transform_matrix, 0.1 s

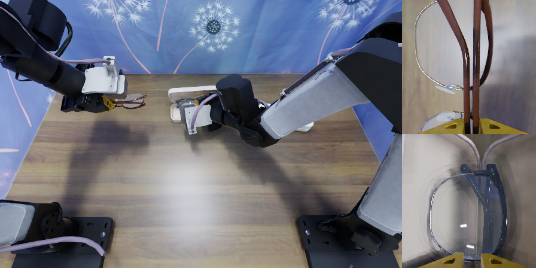R 342 16 31, 62 60 -51, 58 9 81, 9. L 278 228 129, 20 -35 -91, -98 -3 -21, 7. Camera -14 12 498, 48 -1 -87, -1 -100 0
right matrix: -0.525 0.583 0.620 0.342 0.799 0.087 0.595 0.016 0.293 0.808 -0.511 0.031; gripper: 0.009
left matrix: -0.043 -0.978 0.204 0.278 -0.936 -0.032 -0.351 0.228 0.349 -0.206 -0.914 0.129; gripper: 0.007

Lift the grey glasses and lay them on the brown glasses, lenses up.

right matrix: -0.522 0.576 0.629 0.349 0.800 0.075 0.595 0.017 0.296 0.814 -0.500 0.036; gripper: 0.008
left matrix: -0.044 -0.978 0.204 0.278 -0.936 -0.032 -0.350 0.228 0.349 -0.207 -0.914 0.129; gripper: 0.002
